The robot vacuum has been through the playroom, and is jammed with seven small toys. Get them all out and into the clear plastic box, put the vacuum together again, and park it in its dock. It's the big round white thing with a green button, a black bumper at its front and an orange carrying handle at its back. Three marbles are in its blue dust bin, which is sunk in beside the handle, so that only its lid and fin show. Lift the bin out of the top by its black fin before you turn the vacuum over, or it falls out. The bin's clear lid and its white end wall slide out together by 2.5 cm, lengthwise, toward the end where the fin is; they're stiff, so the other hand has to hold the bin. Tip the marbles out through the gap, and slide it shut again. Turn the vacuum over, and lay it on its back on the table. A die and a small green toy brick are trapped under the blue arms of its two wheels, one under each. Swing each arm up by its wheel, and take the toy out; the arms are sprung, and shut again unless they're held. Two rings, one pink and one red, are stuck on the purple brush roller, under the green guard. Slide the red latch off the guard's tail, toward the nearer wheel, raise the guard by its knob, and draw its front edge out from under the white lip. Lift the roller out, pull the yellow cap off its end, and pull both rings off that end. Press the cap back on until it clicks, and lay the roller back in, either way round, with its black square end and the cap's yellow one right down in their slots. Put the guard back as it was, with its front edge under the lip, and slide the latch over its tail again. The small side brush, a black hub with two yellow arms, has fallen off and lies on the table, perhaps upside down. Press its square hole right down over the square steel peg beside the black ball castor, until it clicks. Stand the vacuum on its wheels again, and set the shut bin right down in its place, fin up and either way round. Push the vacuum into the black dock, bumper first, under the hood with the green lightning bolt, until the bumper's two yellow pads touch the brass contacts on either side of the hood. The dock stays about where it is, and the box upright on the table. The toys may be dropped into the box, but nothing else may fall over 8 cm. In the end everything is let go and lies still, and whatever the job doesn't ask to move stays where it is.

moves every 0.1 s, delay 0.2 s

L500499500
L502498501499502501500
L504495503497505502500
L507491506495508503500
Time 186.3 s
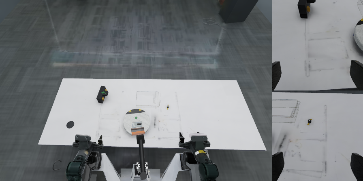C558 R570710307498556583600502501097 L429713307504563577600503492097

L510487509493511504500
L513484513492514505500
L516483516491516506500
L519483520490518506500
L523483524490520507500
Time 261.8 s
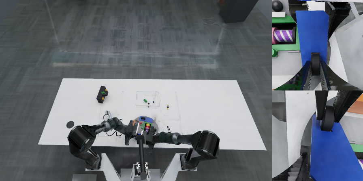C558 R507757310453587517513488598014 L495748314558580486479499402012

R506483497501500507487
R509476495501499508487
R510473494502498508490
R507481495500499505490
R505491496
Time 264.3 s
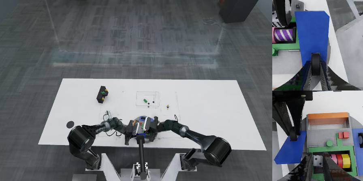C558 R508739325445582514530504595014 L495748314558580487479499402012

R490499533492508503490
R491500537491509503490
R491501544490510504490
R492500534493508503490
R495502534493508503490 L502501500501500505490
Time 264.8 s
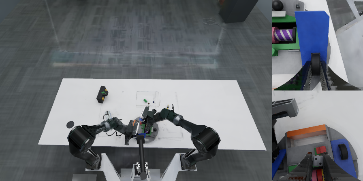C558 R504739340443581511540516590013 L495748314558580487479499402012

R496503537492508504490 L503501500503500509490
R497504544491509505490 L504501501504499513490
R498504534493508504490 L502501502504499511490
R501505534493508504490 L502501502504500511490
R503506537492508504490 L502502502504500512490
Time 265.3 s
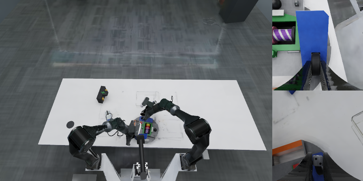C558 R504740355440579509548527584013 L496748314550586488480498402012

R504507544491509505490 L503502502504500514490
R503506534493507504490 L502502502504500511490
R506507532493507504490 L502503503504500511490
R508509535493507505490 L503503503504500512490
R511510541492508506490 L504503503504500513490
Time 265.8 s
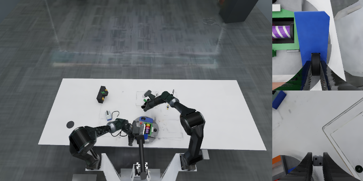C558 R506743368436577508554537576013 L496748313537593491480498402012

R509508532494506505490 L503503503504501510490
R511509531494506505490 L503504503504501511490
R513510532494506505490 L505504503504501512490
R517512537493508506490 L506504502504500513490
R514510529494507505490 L504504502504500510490
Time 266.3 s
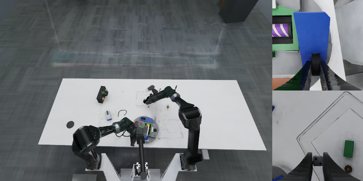C558 R511746382432573507557546568013 L497749313521598494479498402012

R508506517496504503490 L506508502504500510490
R501502506 L509512502504501510490
R499500502 L508511502503500508490
R498500501 L505507502503500504490
R498500502500500501519 L503504503
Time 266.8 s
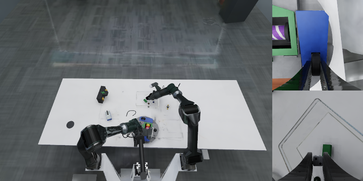C558 R515749388430571508559552562013 L499751313506600497480498402012

R498500502500500501519 L503503503
R498500501500500500515 L503503503
R499501501 L503503503
L503503503
L503502503
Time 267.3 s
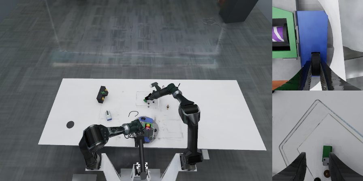C558 R515749389429570508559552562032 L499752313504600498479499402012

L503501502
L502500502500500499517
L501500502500500499517
L501500502500500499514
hold
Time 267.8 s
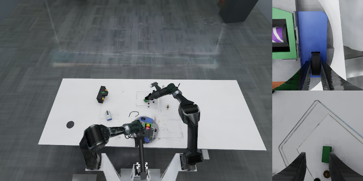C558 R515749389429570508559552562032 L499752313504600498479499402027

hold
hold
hold
L499487500
L498474500
L499475504500492500500
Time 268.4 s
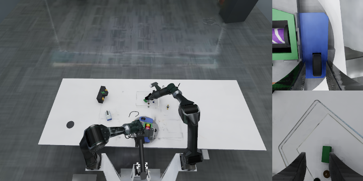C558 R515749389429570508559552562032 L500752313505600499479500402028

L499482508500484500500
L499490511501477501500
L499493513501474501500
L499494514501473501500
L498496515501474501500
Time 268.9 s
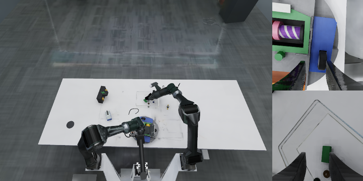C558 R515749389429570508559552562032 L501746316507600500499500400028

L498497514501474501500
L497498514501474501500
L497497514501474501500
L497497515501474501500
L497497515501474501500
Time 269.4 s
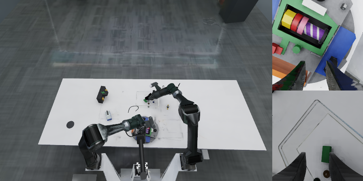C558 R515749389429570508559552562032 L502744322507600504534501406028

L497497515501474501500
L497497515501474501500
L497496515501474500500
L496496515501474500500
L496497515502474500500
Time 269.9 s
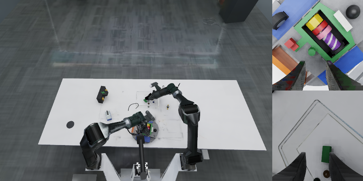C558 R515749389429570508559552562032 L503743328507600507565501424028

L496497514502474500500
L496496514502474500500
L495496514501475500500
L495497513501478500500
L495498511501481500500
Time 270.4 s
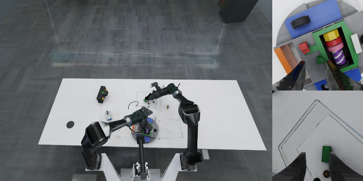C558 R515749389429570508559552562032 L503742333506599511587500451028

L496498510501483500500
L496497510501483500500
L495497510502483500500
L495498507501488501500
L495499504501493501500
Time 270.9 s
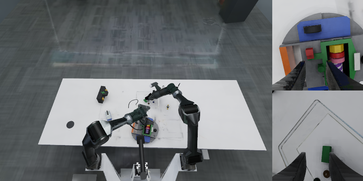C558 R515749389429570508559552562032 L503741337506599513596498474028

L496499503501497502500
L496499502
L496499502
L496499501
L497500501
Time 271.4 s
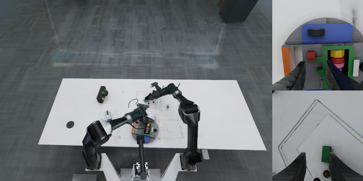C558 R515749389429570508559552562032 L503741338505599514598498479028

hold
hold
hold
hold
L499511500
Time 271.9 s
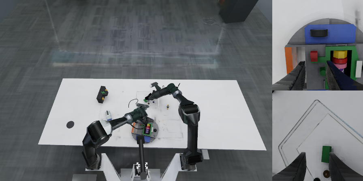C558 R515749389429570508559552562032 L502741338503599514598500480028

L497522501
L497529502
L498531503
L500524504
L500518503
L499511502
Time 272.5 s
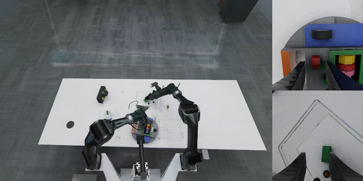C558 R515749389429570508559552562032 L501750339502599514598501479028

L498506501
L498504500
L498503500
L498503500
L498503500
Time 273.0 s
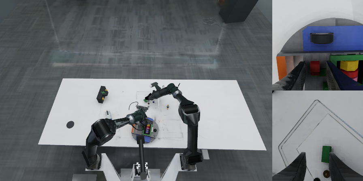C558 R515749389429570508559552562032 L502751339503599514598500479028

L499502500
hold
L500501500500500499482
L499501500500500499482
L500500500500500500490
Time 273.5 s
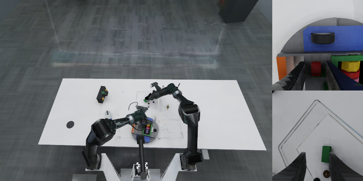C558 R515749389429570508559552562032 L501752339503599514598500480021

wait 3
L500499503
L500499506
L501499509
L502499512
L502499510
L501499506
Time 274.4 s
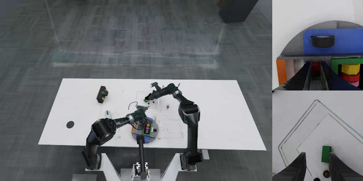C558 R515749389429570508559552562032 L502752341503599515598500480013

L501499503
L501499503
L501499503
L501499502
L501499502499500500512
L501499502500500500512
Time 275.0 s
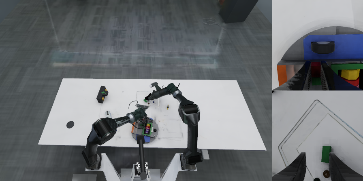C558 R515749389429570508559552562032 L502752342503599515598500479013

L501499501500500500507
L501500498
L501500497
L501500497
L502491492
L503482488499500500500
L504483478498500500500
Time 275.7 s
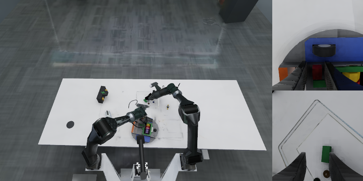C558 R515749389429570508559552562032 L501752343503599514598500480024

L506486473497500499500
L506492473497499498500
L503497479
L501501482
L501502484
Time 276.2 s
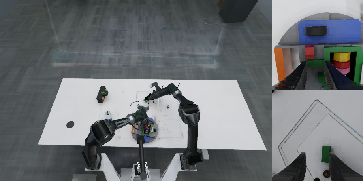C558 R515749389429570508559552562032 L503748335503599511598500479024

L502502485499500500500
L502502487
L502501491
L501503493
L500506496
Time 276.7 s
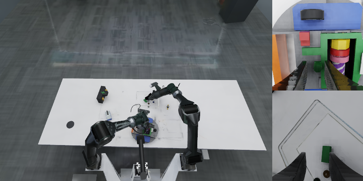C558 R515749389429570508559552562032 L503750331501600509598501479024

L500508497
L501507498
L501505498
L500504497
L500504497
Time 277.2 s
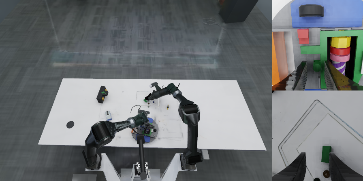C558 R515749389429570508559552562032 L503751330502600510598500479024

L500503497
L500503497
L500502498
hold
hold
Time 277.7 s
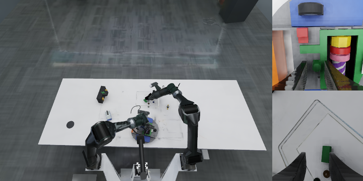C558 R515749389429570508559552562032 L503752329502600509598500480024

L500501500500500500476
L500500500500500500476
L500500500500500500490
L500500501500500500490
L500500501500500500490
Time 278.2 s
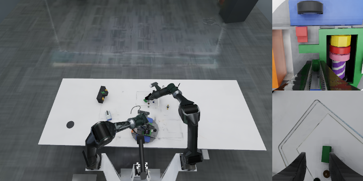C558 R515749389429570508559552562032 L503752329502600509598500480011

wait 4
L499499500500500502490
L499497500500500504490
L499496500501500506490
L501495500501500506490
L501495500502500507490
L500495500502500507490
L500496500501500505490
L500497501
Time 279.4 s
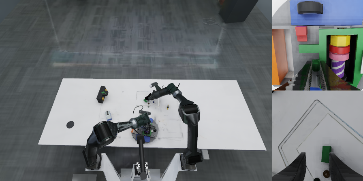C558 R515749389429570508559552562032 L504750329495599511598507480011

L497498502
L495498503
L492497503
L491496503
R496488491502495498500 L491491502
R492476483505490496500 L491486502
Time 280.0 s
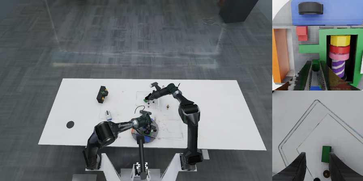C558 R515749389429570508559552562032 L503750329493599511598509480011

R492477484505491497500 L493487501
R489481478507487496500 L494477501
R488488473509484494500 L496466501
R489493469510481493500 L492457506504497494490
R489494469510481493500 L488452510506494489490
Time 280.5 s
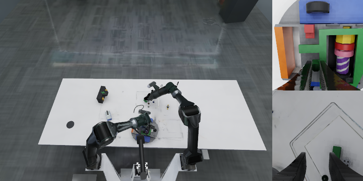C558 R512743384433574505553544572032 L501746329491599510597510480011

R492495475508484494500 L487458511507493488490
R494496475508484494500 L481463512507490487490
R494497472509482494500 L477466513507488486490
R496497476507485495500 L481474511506489488490
R495497475508484495500 L477478512506487488490
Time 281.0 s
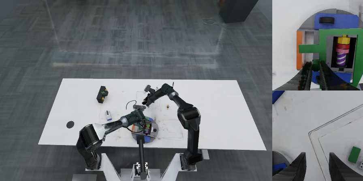C558 R507742374439579499538530588032 L495730334504598518599498489011

R495497473509482494500 L472481513506485488490
R496497470510480493500 L464490513505481488490
R497498470510479493500 L461499513504480490490
R499498478507484495500 L470503509502484492490
R500499480507486496500 L474511507500485495490
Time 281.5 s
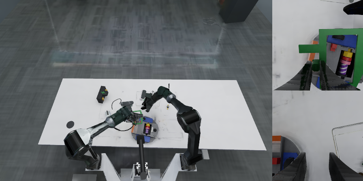C558 R505741364447584494517517597032 L483725339512596526598485510011

R500499480506486496500 L475518505498486497490
R500499479507485495500 L472525504497485499490
R500498480507484495500 L473530503495486500490
R501499480507485495500 L476534502493487502490
R502499480507485495500 L478538501492487503490
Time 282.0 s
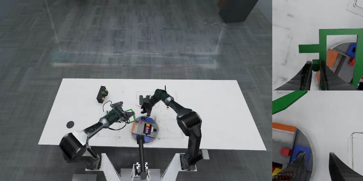C558 R504741356454588492498508600032 L471734341509596526594484529011

R502500484504489497500 L485527500494491502490
R502500485504488497500 L487528499494492502490
R503500484505487497500 L487532499492492503490
R503500481506485496500 L486540499490491505490
R503499485504489497500 L489528498493493503490
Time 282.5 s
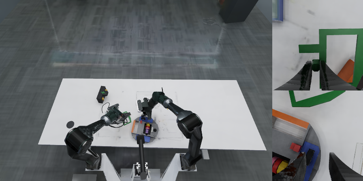C558 R504741351459591491482502598032 L464747342501599516591492542011

R503500484505486496500 L493526499495495502490
R504500480507483495500 L495527500497497501490
R506501475508478494500 L497526500498497501490
R507502474509477493500 L498521499
R507502476509476493500 L498511500
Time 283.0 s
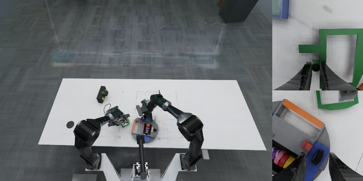C558 R504741344467594490461496592032 L461760341495600508588500547011

R508503478509476493500 L499505500
R508503479508476493500 L498502500500500500514
R509503480508476493500 L498501500500500500514
R509503482507478494500 L498486498500501500511
R509503484506481495500 L499474496
